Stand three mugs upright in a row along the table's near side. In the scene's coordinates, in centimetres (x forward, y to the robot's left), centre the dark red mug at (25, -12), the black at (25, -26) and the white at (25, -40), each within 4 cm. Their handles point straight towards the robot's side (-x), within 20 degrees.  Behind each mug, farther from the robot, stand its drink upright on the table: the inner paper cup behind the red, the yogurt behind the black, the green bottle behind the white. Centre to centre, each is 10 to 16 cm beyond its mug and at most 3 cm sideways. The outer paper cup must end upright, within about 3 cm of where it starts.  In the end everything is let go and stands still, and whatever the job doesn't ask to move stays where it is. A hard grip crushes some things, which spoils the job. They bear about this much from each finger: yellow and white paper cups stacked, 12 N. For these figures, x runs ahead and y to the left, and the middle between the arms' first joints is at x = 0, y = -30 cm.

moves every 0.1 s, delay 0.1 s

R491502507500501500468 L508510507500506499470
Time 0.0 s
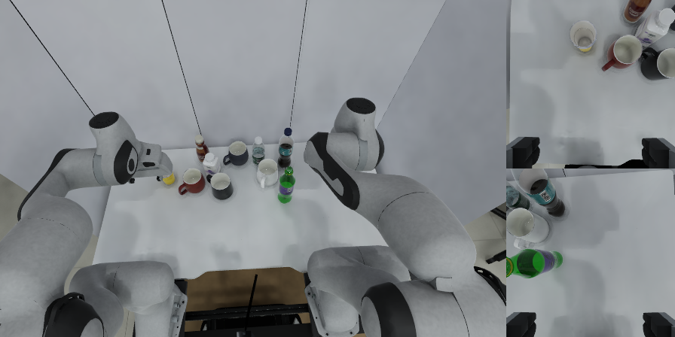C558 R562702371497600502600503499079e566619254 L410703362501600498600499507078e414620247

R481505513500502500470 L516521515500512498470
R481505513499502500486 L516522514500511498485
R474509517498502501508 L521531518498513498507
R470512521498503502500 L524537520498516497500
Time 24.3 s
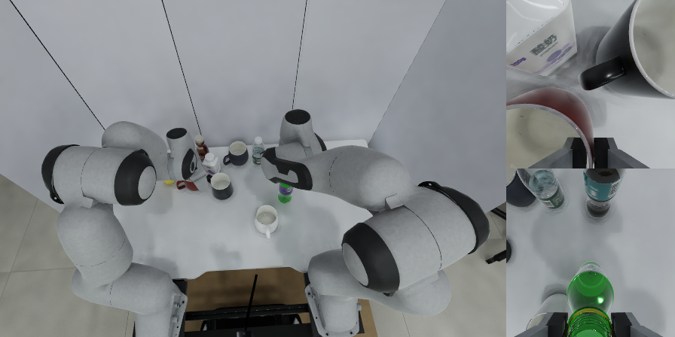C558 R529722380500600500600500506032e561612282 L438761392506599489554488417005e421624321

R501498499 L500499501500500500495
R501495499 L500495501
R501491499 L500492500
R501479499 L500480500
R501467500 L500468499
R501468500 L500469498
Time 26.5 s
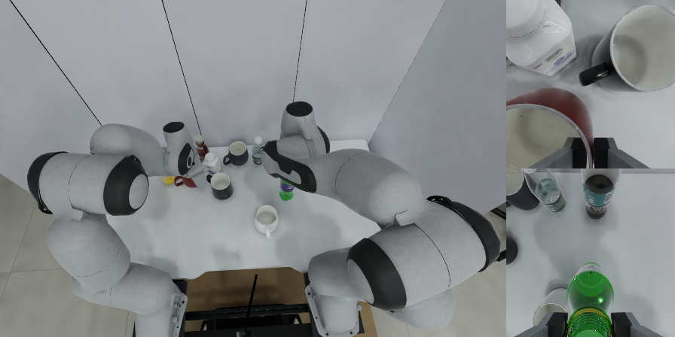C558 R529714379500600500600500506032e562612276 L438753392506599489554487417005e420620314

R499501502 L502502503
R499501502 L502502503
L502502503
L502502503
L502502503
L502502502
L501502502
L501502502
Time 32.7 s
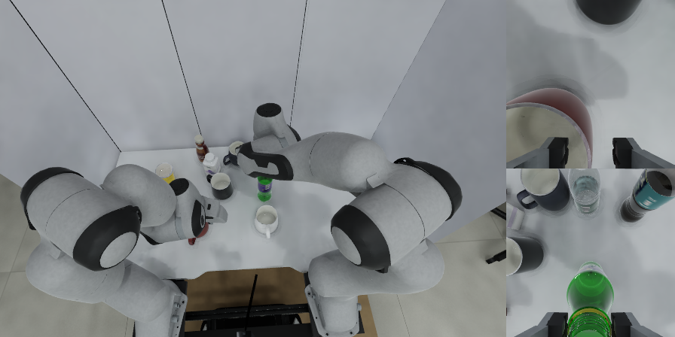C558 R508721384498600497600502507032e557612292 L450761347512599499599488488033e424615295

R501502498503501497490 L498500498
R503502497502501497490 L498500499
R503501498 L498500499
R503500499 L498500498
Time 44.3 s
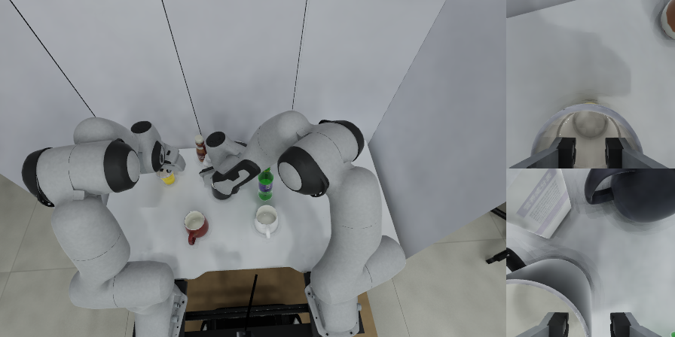C558 R472761394508600503595492531020e537633337 L402760406500600500598500479025e410626325

R500499500500499500490 L500499500500500500507
R500499500500499500494 L500499500500500500507
R500499500500499500494 L500499500500500500507
R500499500500499500494 L500499500500500500507
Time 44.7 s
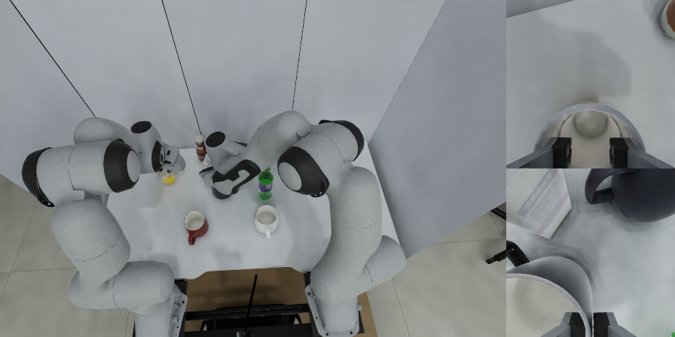C558 R472761394508600503595492531006e537633337 L402760406500600500598500479029e410626325

R500496500 L500495500500500500507
R500492500 L500491500500500500507
R500482500 L500476500500500500507
R500473500 L500461499500500500507
R500472500 L500451498501500500507
R500473500 L499449497501500501507
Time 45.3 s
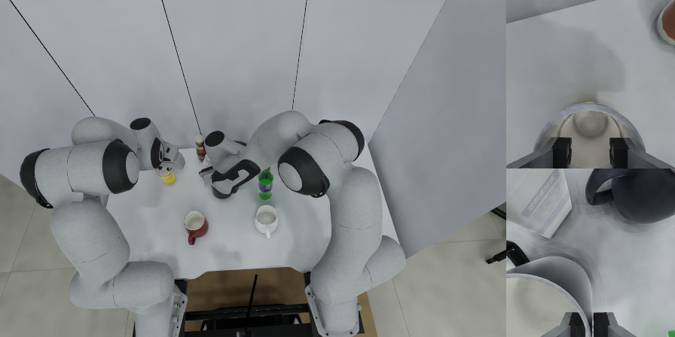C558 R472759394509600503594491532006e537633336 L403756407501600499598499479029e411625323

R501479499 L499455495501500501507
R502484498 L498464493501500501507
R502487497498501502494 L498473493501500501507
R502489497498501503494 L498480493501500501507
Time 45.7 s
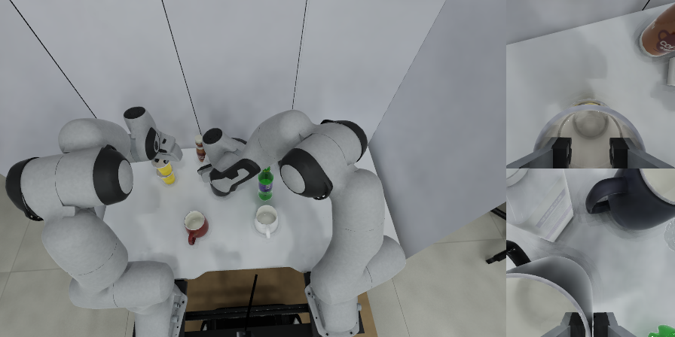C558 R471756395510599504594490532006e537631334 L403744408501600500598499479029e411621316

R502489497498502503494 L497484493500500502507
R501489497498502503494 L497485493500500502507
R501489497498502503494 L497485494500500502507
R501489497498502503494 L497484494501500502507
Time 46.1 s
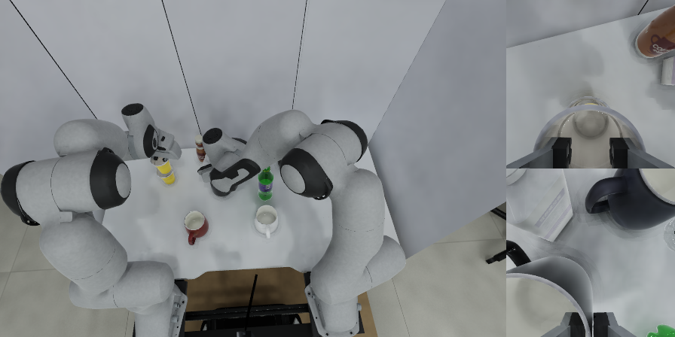C558 R471756395509599504594490532006e538631334 L403740407502600499598498479029e411619313

R502490498 L497484495501500502507
R503493497 L497486495501500502507
R503496497 L497489495500500502507
R503500496 L497492495500500502507
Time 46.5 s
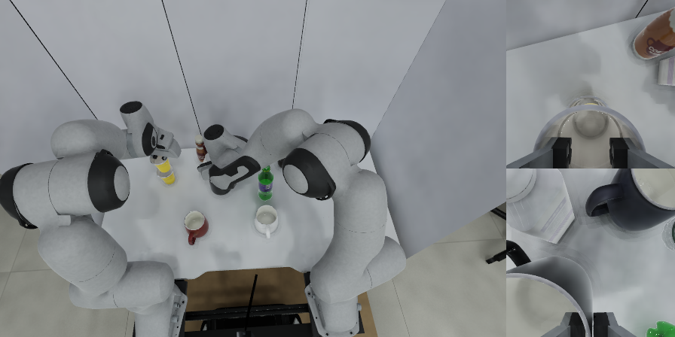C558 R471753395507600503595492531006e539630334 L403737407502600500598498479029e411619311

R501502497 L496494495500500502507
R500502498 L496494496501500502507
L496494496501500502507
L496494496501500502507
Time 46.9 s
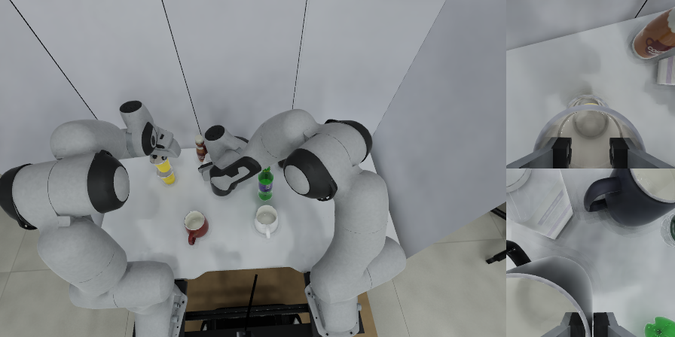C558 R472753394508600502595492531006e539629333 L403737407502600500598498479029e411618310

R498500502 L497496495500500502507
R498500502 L498498495500500502507
R498500502 L499500495500499501507
R498500502 L501501496500499501507
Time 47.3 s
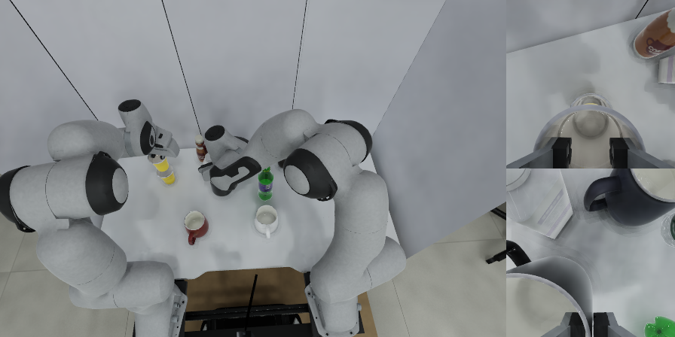C558 R472753394508600502595492531006e539629333 L402735407500600500598500478029e411618309

R499500502 L501502498500499500507
L501501500500499500507
L502501501501499500507
L502500502501500500507
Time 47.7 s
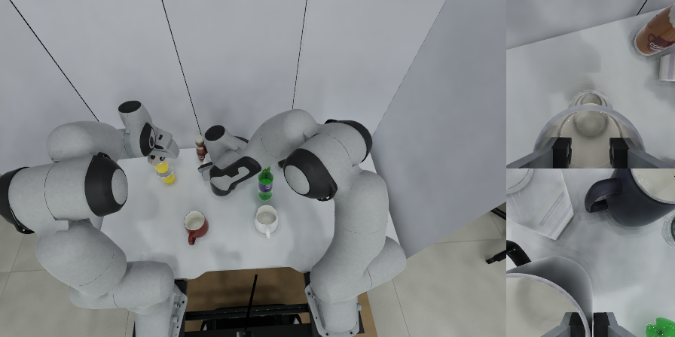C558 R472753394507600502595492531006e539629333 L402736406500600499598500479029e411618309

L502500502501500500507
L501500502501500500507
L500500502501500500507
L500501501500500500507
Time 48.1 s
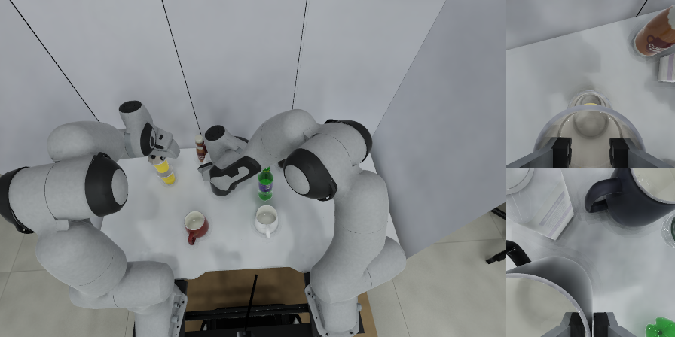C558 R472753394507600502595492531006e539629333 L403735406500600500598500479029e411618309

L499501501500500500507
L500501500500500500507
R503501499500492500494 L500501500500500500507
R507501497500483500494 L500501500500500500507
R510501495500477500494 L500501500500500500507
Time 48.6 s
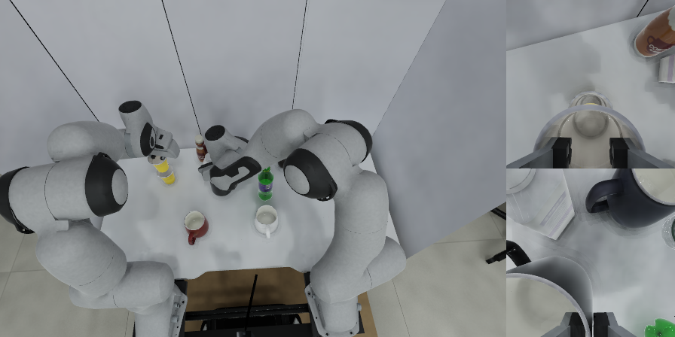C558 R472753394507600502594493535006e539629333 L402735406500600500598500479029e411618309

R513501492500474500494 L500501500500500500507
R514500489501473499494 L500501501500500500507
R514499487501472499494 L500501501500500500507
R513498486502471498494 L500500501500500500507
